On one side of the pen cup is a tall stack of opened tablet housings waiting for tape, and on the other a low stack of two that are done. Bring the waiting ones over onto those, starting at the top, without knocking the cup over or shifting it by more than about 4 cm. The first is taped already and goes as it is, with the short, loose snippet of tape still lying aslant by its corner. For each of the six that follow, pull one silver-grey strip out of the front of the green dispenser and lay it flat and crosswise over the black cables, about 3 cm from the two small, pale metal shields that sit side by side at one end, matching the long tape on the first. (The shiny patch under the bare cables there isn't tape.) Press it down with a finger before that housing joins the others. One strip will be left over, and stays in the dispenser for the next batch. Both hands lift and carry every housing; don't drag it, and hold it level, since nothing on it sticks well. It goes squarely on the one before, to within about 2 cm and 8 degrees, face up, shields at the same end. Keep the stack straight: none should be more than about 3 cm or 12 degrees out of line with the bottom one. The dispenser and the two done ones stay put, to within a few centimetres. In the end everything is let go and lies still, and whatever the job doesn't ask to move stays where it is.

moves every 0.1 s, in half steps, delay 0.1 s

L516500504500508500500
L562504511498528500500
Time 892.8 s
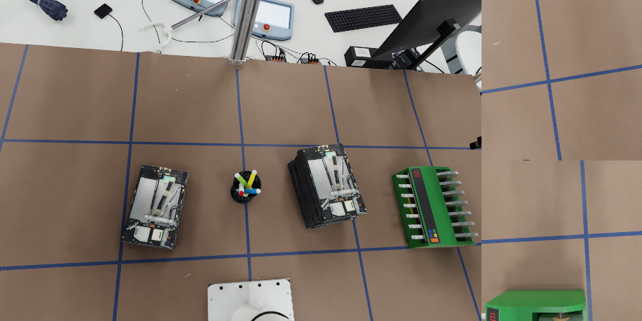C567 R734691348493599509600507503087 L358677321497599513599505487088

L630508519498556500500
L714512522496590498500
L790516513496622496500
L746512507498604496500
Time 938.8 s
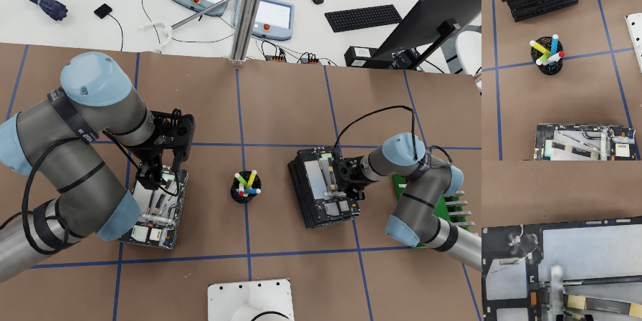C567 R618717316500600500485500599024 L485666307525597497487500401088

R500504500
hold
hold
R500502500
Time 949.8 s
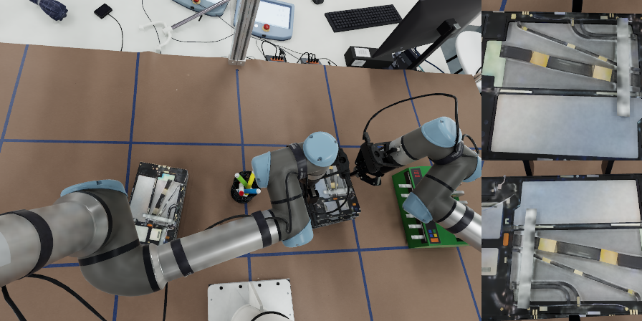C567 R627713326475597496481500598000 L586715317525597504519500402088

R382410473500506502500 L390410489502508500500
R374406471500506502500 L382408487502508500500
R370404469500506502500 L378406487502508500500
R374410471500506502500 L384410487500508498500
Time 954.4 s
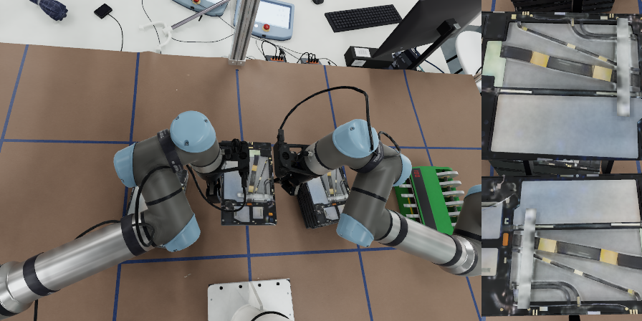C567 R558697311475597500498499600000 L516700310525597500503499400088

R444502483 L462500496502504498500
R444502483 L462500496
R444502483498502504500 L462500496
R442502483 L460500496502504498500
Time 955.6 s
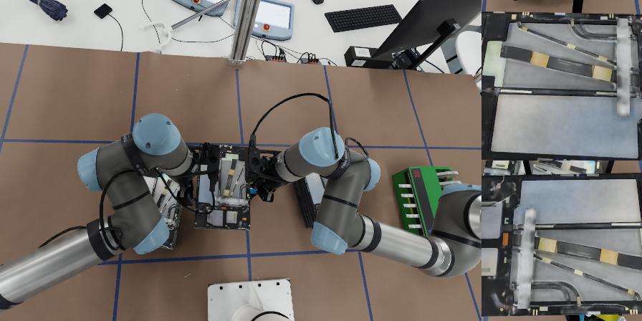C567 R541701308476597501502499600000 L499703308525597499499499400088

R440504483 L460502496
R440504483 L460502496500504498500
R440504483500502504500 L460502496
R440502483 L460502496500506496500
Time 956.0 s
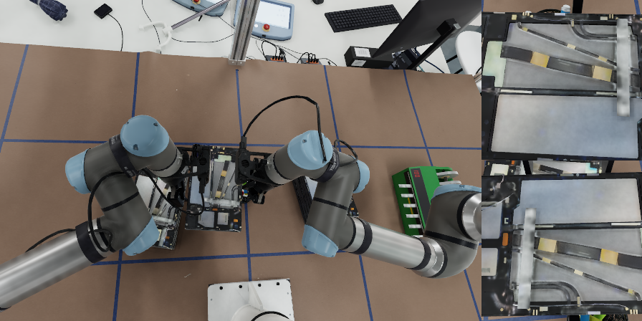C567 R536702307475597501503499600000 L494704308524597499498500400088

R442502483 L462502496
R442502483500502502500 L462502496502506496500
R442502483 L462504496
R440502483500502504500 L462504494
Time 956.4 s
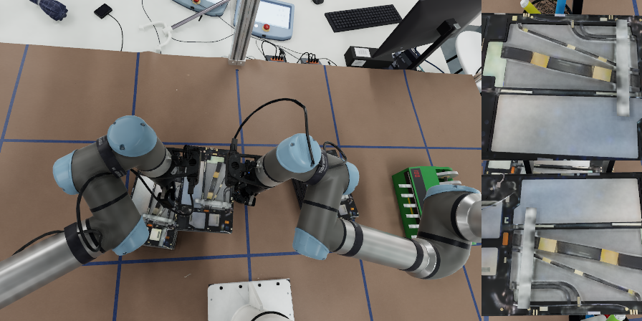C567 R530703306476597502504499600000 L489706307525597499496500400088

R440502483 L460504494
R440502483500502504500 L460504494500504498500
R440502483 L460504494
R440504483500502504500 L460504494
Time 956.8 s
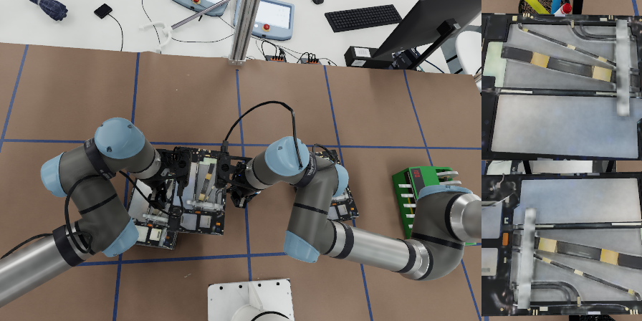C567 R525705305476597502506499600000 L483707306525597499495500400088

R442502483 L462504496500504498500
R442504483500502504500 L462506496
R442504483 L462506496500506498500
R440504483498502504500 L462508496
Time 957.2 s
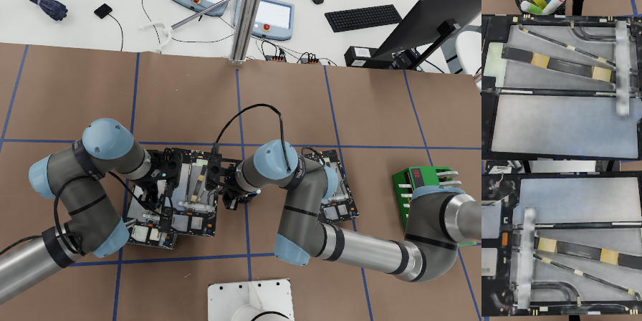C567 R519706303476597503507499600000 L478708306525597498494500400088

R440504483 L460508494
R440504483500502504500 L460510494
R440504483 L460510494500504498500
R442502483500502502500 L462508494
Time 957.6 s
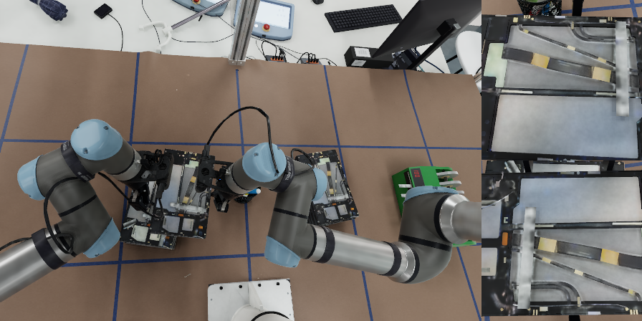C567 R514708302475597502508500600000 L472710305525597498492500400088

R442504483 L462510496
R442504483 L464510496500504498500
R440506483500502504500 L464512496
R440506483 L462512496502506498500
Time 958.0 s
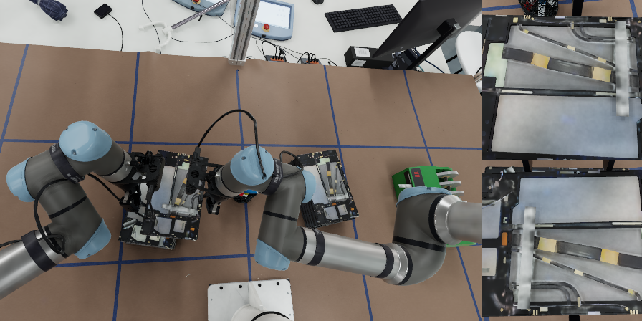C567 R508710301476597503509499600000 L467712305525597497491499400088

R440506483 L462512494
R440506483500502504500 L462512494
R442506483 L464512494
R444510485 L466516494
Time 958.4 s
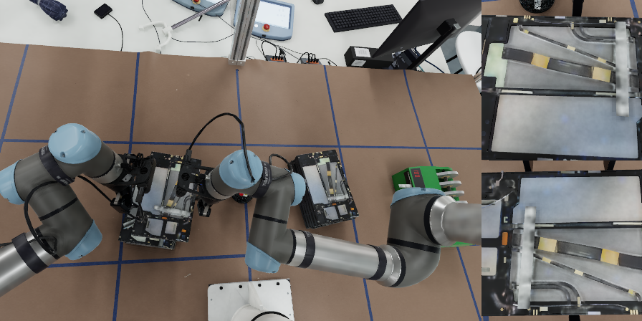C567 R503712300476597503511499599000 L462714304525597497490500401088

R446514485 L470520494
R448516487 L470524496500504498500
R448518487500502504500 L472526496
R450520487 L472528496
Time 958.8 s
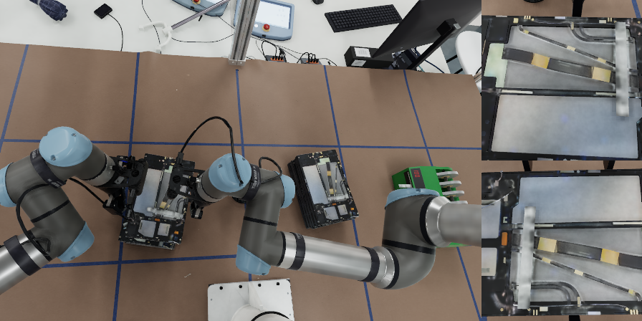C567 R498715299476597503511499599000 L457717303525597497489500401088

R450520487 L472528494
R454516487 L476524494
R464516490 L484524496
R472516490 L492524496
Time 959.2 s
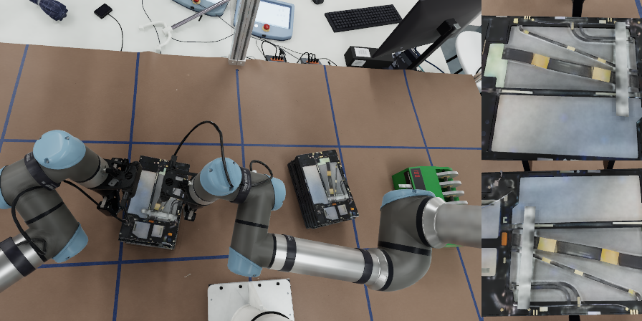C567 R494719298476597504512499599000 L453720303525597497489500401088

R480514492 L498522498
R486510492 L500520498
R490508492 L500516500
R492504492 L498514500
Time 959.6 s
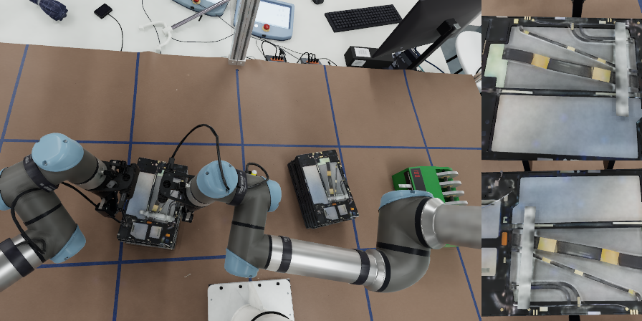C567 R493722298476597504512499599000 L452724303525597497488500401088

R500504492 L494512500
R506506492 L490510502
R512504492 L486506502
R516502492 L482504502
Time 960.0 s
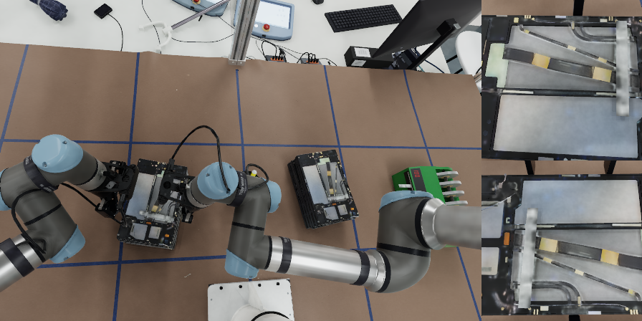C567 R493723297475597504512499599000 L451725303526597497488500401088

R516492494 L480494502
R516484494 L478484502
R516458494 L480458502
R514434496 L482434500
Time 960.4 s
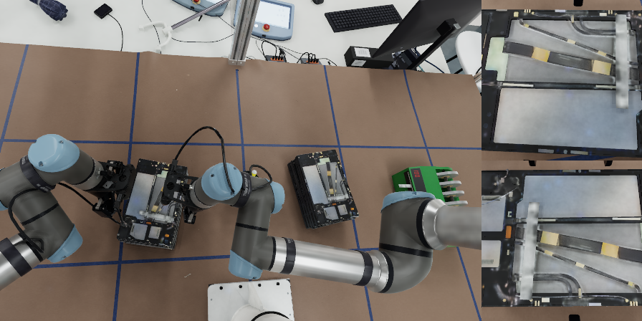C567 R494722297475597504512499599000 L449725303526597497488500401088

R532410502500500500524 L506410504
R550394509500500500524 L530392506
R578382513500500500524 L562380511
R598372515500500500524 L588370515
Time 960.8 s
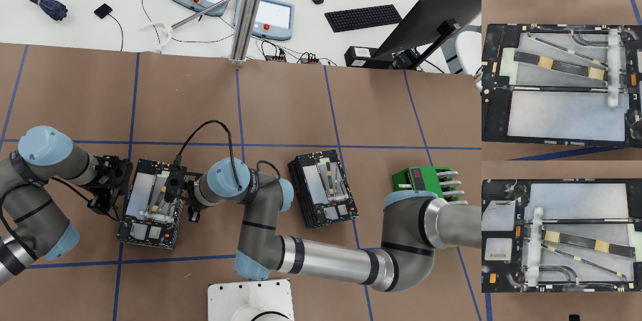C567 R498713297475597504512499599007 L450715303526597497488500401088

R614368517500500500510 L606366517
R624366519 L618364519
R598398515 L592396513
R602398515 L596396513
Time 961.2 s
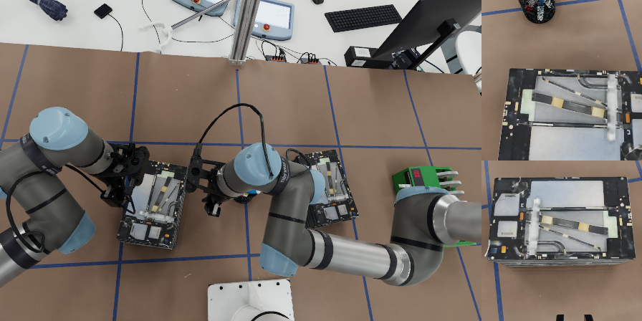C567 R512695299475597504512499599024 L464698306526597497488500401088

R606396515 L600394515
R616388517 L610386517
R626378519 L622376519
R598404515 L594402515
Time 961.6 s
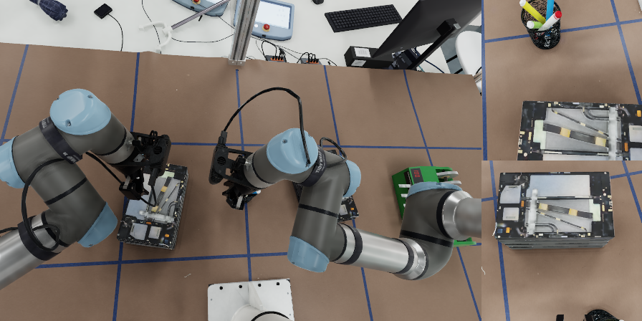C567 R523685301475597504512499599024 L474688307526597497488500401088

R570434509 L564432509
R540462504 L534460504
R520480502 L516478502
R510490500 L506488500
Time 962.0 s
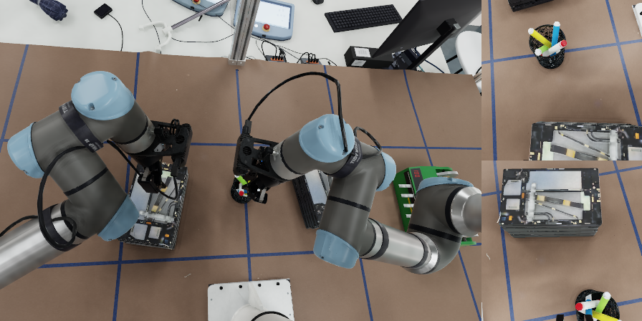C567 R532676303475597504512499599024 L484678309526597497488500401088

R506494500 L502492500
R504496500 L500496500
hold
hold
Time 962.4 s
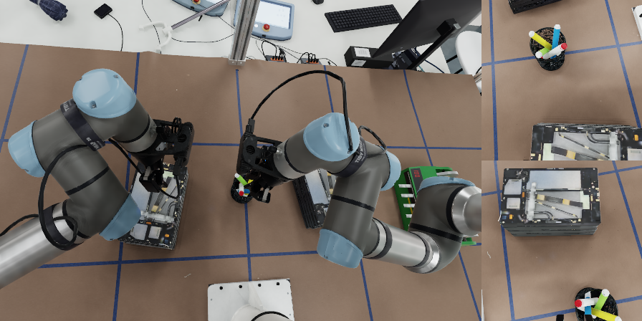C567 R533675303475597504512499599024 L484677309526597497488500401088

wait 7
R498502500488544502500
R498502500476588504500
R498502500466630506500
R500500500458658506500
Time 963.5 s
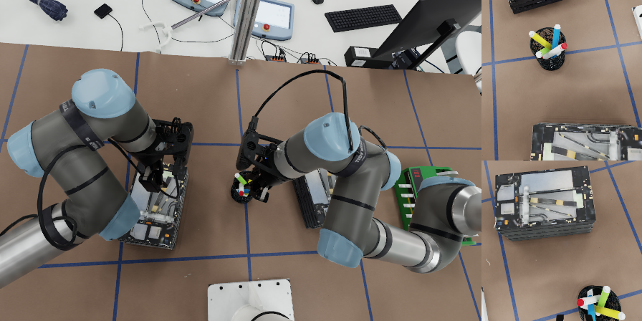C567 R533675303474597504527504596024 L484677309526597497488500401088

R500500500454672505500
R500500498452678505500
R500500498462640504500
R500500498474600504500
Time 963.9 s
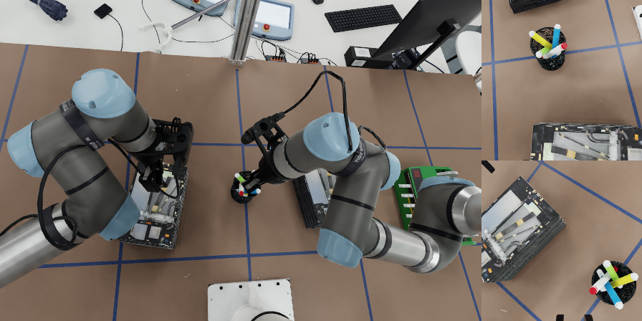C567 R533675303475597503580519558024 L484677309526597497488500401088

R498498498484562502500
R498498498492532502500
R498498498496514500500
R498498498498506500500
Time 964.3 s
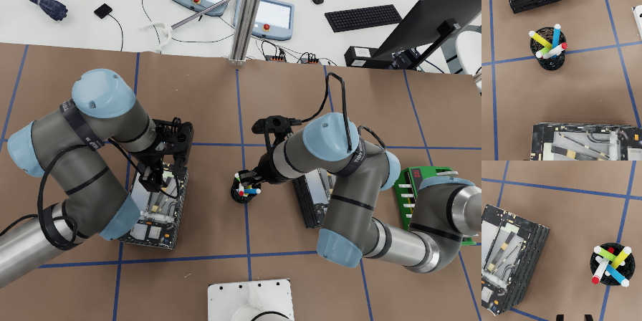C567 R533675303475597504593523527024 L484677309526597497488500401088

hold
hold
R506504502498502500500
R522518512498510498500
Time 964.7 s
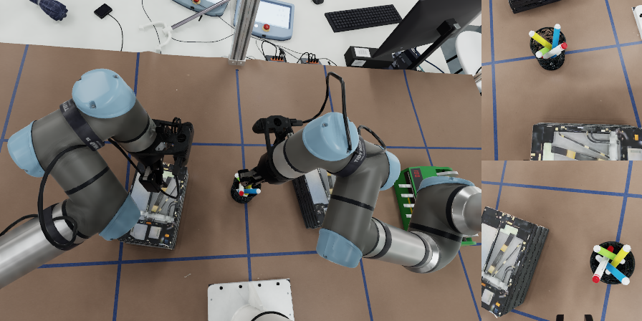C567 R533675303475597503594524525024 L484677309526597497488500401088

R550540529496520496500
R585568551492534494500
R625592571490550492500
R665612588488564490500
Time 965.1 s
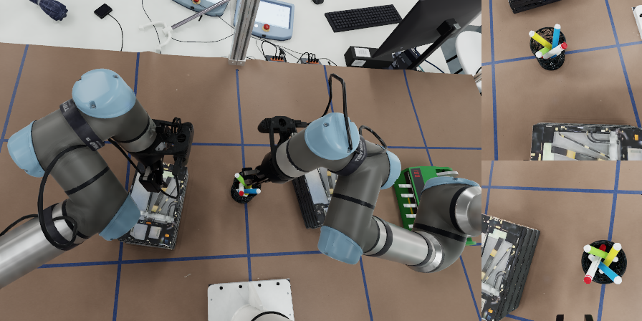C567 R538679305477597503596523517024 L484677309526597497488500401088

R703626598486578490500
R667600578490562492500
R695602580488570490500
R725604580488580490500
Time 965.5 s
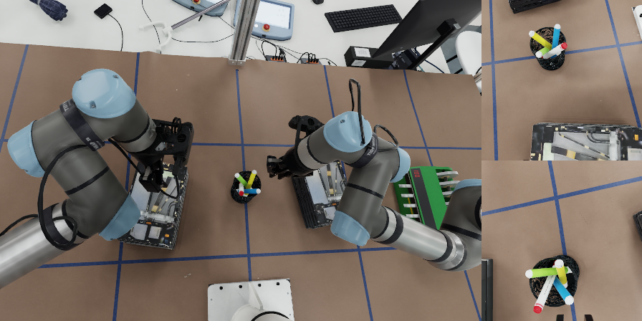C567 R558693316482598504598518488024 L484677309526597497488500401088

R685582564490564492500
R721588564490576492500
R753588559490586490500
R710568544492570492500
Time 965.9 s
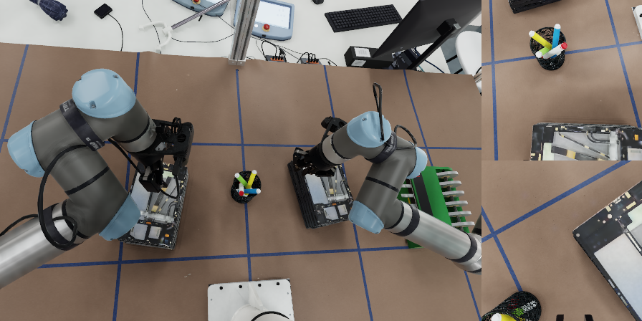C567 R583705324487599504590513458024 L484677309526597497488500401088

R742568539490580492500
R766564529490588492500
R714548520492570494500
R738546511492578494500
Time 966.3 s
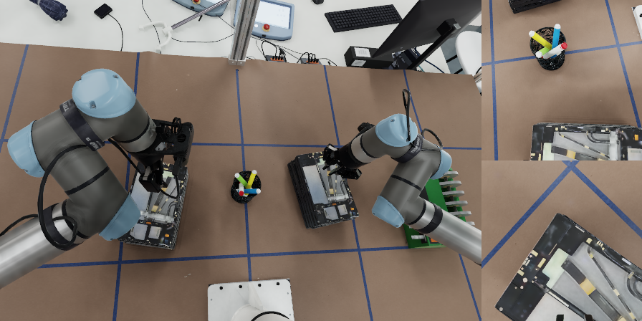C567 R611714329492600503571508430024 L484677309526597497488500401088

R750540497494582492500
R700530494496566494500
R712526484496570494500
R710520474496570494500
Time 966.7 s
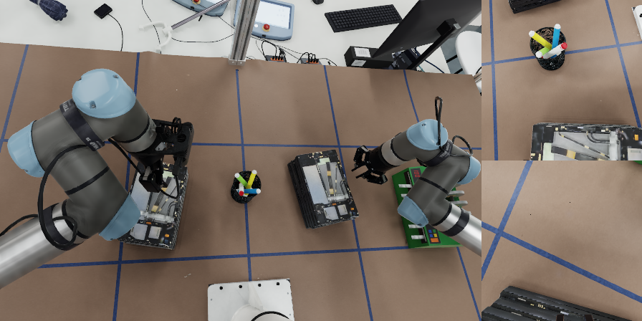C567 R639719330496600502546503411024 L484677309526597497488500401088

R710514466496572496500
R698510460496568496500
R668506462496558496500
R626502467498544498500
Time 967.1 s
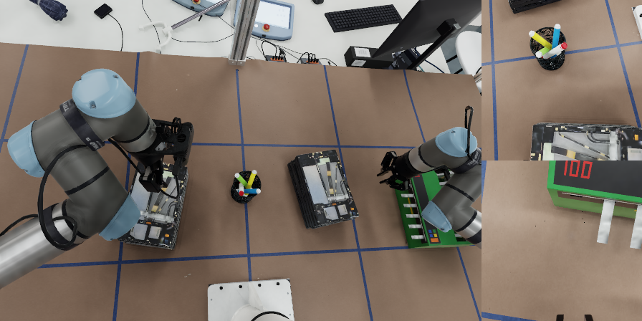C567 R663722326499600501518501402024 L484677309526597497488500401088

R582500479498528498500
R548498487500516500500
R526496492500508500500
R512496496
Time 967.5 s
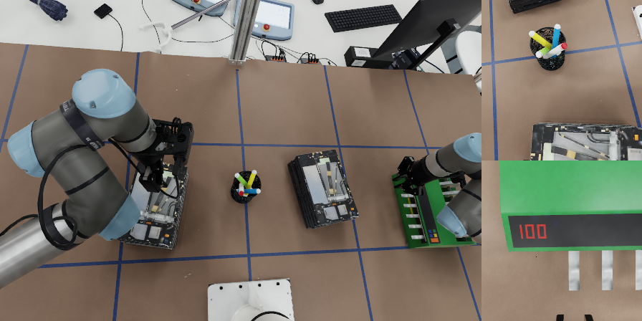C567 R675722323500600500503500400024 L484677309526597497488500401088

R506496498
R504496500
hold
hold
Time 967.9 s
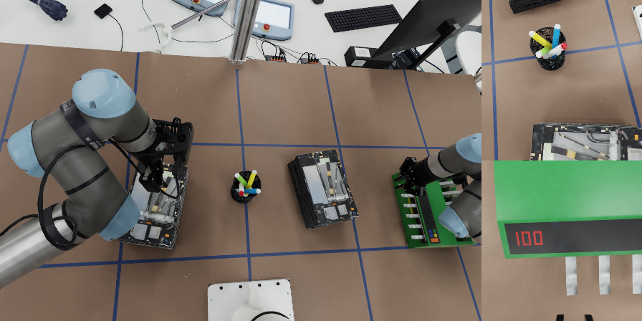C567 R676722323500600500502500400024 L484677309526597497488500401088

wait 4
R508508500
R518516500
R520516500
R530522500
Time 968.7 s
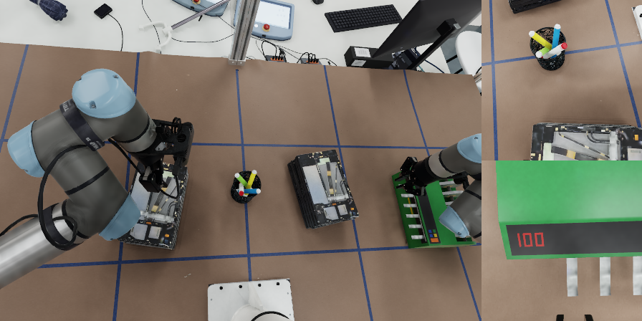C567 R677722323500600500502500400024 L484677309526597497488500401088

R534522500
R532520500
R536520500
R538520500
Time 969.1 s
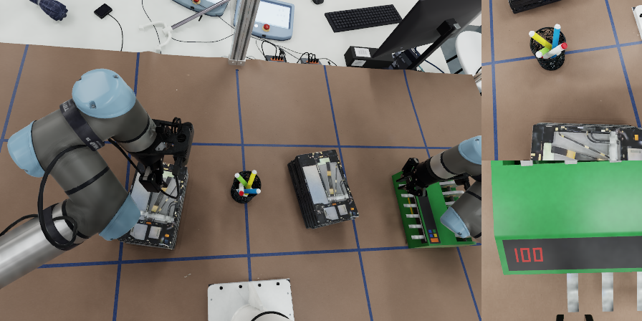C567 R680724323500600500502500400024 L484677309526597497488500401088

R534516500
R528514500
R522510500
R516506500500500500475
